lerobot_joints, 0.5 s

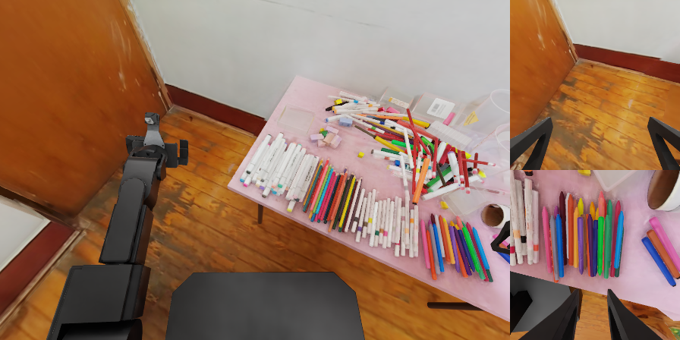R joints -6 90 56 -109 -97 -25 37, 309 -480 116, 2 -1 -100, -15 -99 0, 29. L joints 5 -9 1 87 0 0 -34, 604 280 85, 85 10 -52, 2 -99 -16, 99. Torso joints 160. Base. Camera 218 27 594, 50 0 -87, 0 -100 0
{"right_j1.pos": -6.5, "right_j2.pos": 89.6, "right_j3.pos": 56.0, "right_j4.pos": -109.4, "right_j5.pos": -96.6, "right_j6.pos": -25.2, "right_j7.pos": 37.1, "right_grip.pos": 29, "left_j1.pos": 4.8, "left_j2.pos": -9.2, "left_j3.pos": 0.5, "left_j4.pos": 87.0, "left_j5.pos": -0.2, "left_j6.pos": -0.3, "left_j7.pos": -33.7, "left_grip.pos": 99, "t1.pos": 160.0, "forward.pos": 0.0, "left.pos": 0.0, "turn_left.pos": 0.0}

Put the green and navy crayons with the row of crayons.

{"right_j1.pos": -6.3, "right_j2.pos": 89.9, "right_j3.pos": 56.3, "right_j4.pos": -110.0, "right_j5.pos": -97.0, "right_j6.pos": -25.2, "right_j7.pos": 37.0, "right_grip.pos": 31, "left_j1.pos": 4.8, "left_j2.pos": -9.2, "left_j3.pos": 0.5, "left_j4.pos": 87.0, "left_j5.pos": -0.2, "left_j6.pos": -0.3, "left_j7.pos": -33.7, "left_grip.pos": 99, "t1.pos": 160.0, "forward.pos": 0.0, "left.pos": 0.0, "turn_left.pos": 0.0}
